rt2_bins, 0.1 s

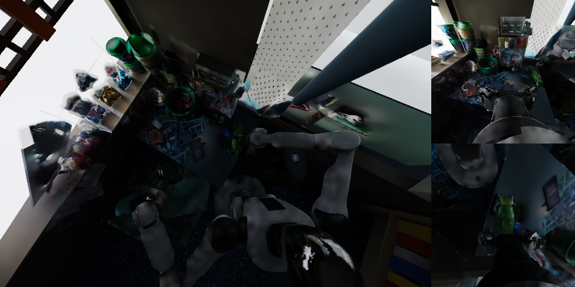R 463 47 91, 23 20 -95, 25 93 26, 102. L 305 458 283, 75 -32 -57, -38 -92 1, 102. Camera 248 231 1192, 17 -1 -98, -8 -100 0

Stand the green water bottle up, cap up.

0 130 129 119 128 128 129 0 128 128 128 128 128 128 0
